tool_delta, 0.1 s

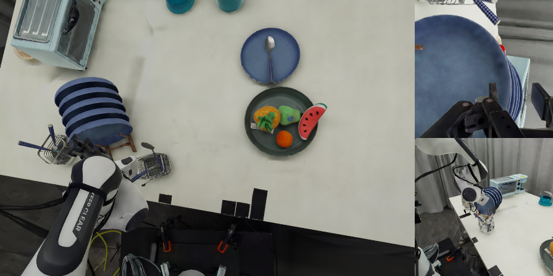R -502 700 89, -71 35 61, -30 -94 19, 41. Camera 926, -15 98 12, 99 15 0

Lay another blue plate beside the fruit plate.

R498500518500500500499
